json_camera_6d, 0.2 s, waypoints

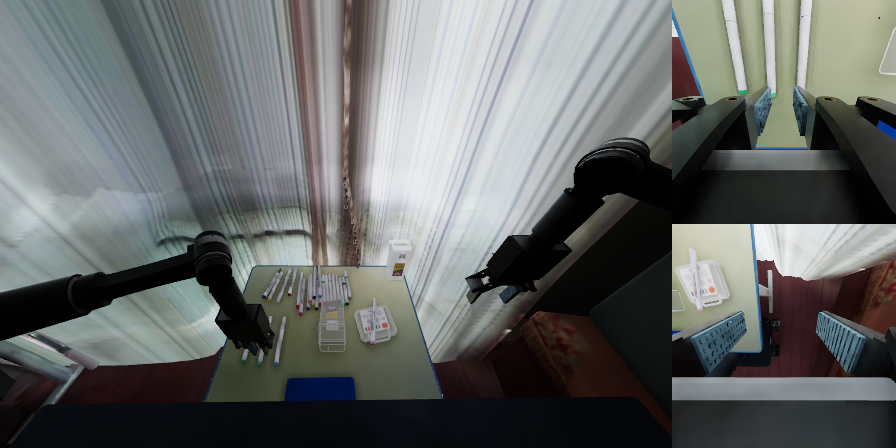R 375 186 537, -1 74 68, 100 -1 1, 75. L -213 356 613, 2 77 63, 100 -2 -1, 25. Base. Camera 739, -1 -78 -63
{"right": {"position": [0.375, 0.186, 0.537], "rotation": [-0.015, -0.675, 0.737, 1.000, -0.006, 0.015], "gripper": 0.075}, "left": {"position": [-0.213, 0.356, 0.613], "rotation": [-0.002, -0.633, 0.775, 1.000, -0.020, -0.013], "gripper": 0.025}, "base": [0.000, 0.000, 0.000]}

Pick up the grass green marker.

{"right": {"position": [0.330, 0.182, 0.567], "rotation": [-0.021, -0.709, 0.704, 1.000, -0.009, 0.020], "gripper": 0.064}, "left": {"position": [-0.200, 0.323, 0.607], "rotation": [-0.010, -0.646, 0.763, 0.998, -0.058, -0.037], "gripper": 0.027}, "base": [0.000, 0.000, -0.001]}
